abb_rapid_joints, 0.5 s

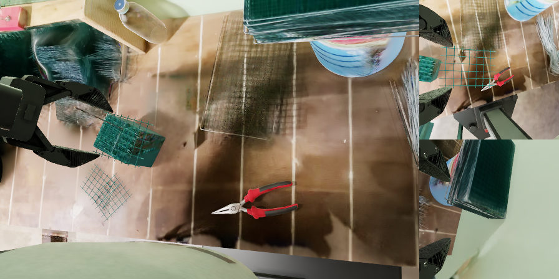R joints 20 -7 -28 -154 18 71 61, 367 -331 294, 77 23 -59, 27 -96 -2, 92. L joints 7 65 -2 -153 -8 47 -90, 240 191 289, -11 -38 -92, -97 24 2, 68. Camera 156 -210 805, 13 38 -92, 5 -93 -38
T_ROB_R: MoveAbsJ [19.6,-6.7,-27.7,-154.3,18.5,71.2,61.0], vmax, fine, tool0;
T_ROB_R: g_MoveTo 92.4;
T_ROB_L: MoveAbsJ [7.1,64.5,-2.4,-152.8,-8.1,47.2,-89.7], vmax, fine, tool0;
T_ROB_L: g_MoveTo 68.5;

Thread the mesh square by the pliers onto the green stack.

T_ROB_L: MoveAbsJ [23.8,68.1,26.3,-133.5,2.3,15.4,-95.8], vmax, fine, tool0;
T_ROB_L: g_MoveTo 57.8;
